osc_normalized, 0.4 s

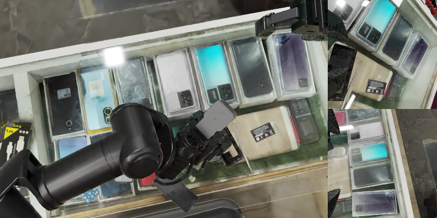R 454 -305 189, 10 22 -97, -17 -96 -24, 95. L 322 -160 27, 29 -49 -82, -86 -51 0, 50. Camera 156 3 1054, 22 -5 -97, -20 -98 0

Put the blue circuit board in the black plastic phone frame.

[0.000, 0.000, 0.000, 0.000, 0.000, 0.000, -1.00, -0.016, 0.028, 0.204, 0.003, 0.022, 0.019, -0.06]
